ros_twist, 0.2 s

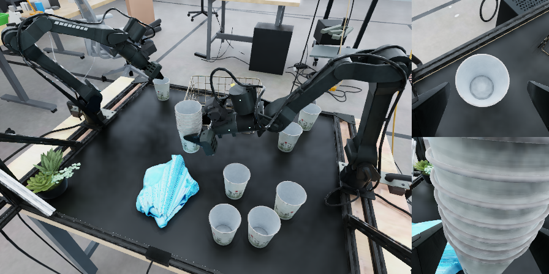R -56 29 142, -11 94 -33, 99 12 1, 72. L 246 309 130, 54 -33 -77, -51 -86 1, 79. Camera -550 -184 593, 70 24 -67, 32 -95 0

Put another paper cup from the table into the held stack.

right_twist: {linear: {x: 0.000, y: 0.000, z: 0.000}, angular: {x: 0.00, y: 0.00, z: 0.00}}
right_gripper: {position: 0.070}
left_twist: {linear: {x: 0.008, y: 0.001, z: -0.001}, angular: {x: 0.04, y: -0.02, z: 0.03}}
left_gripper: {position: 0.080}
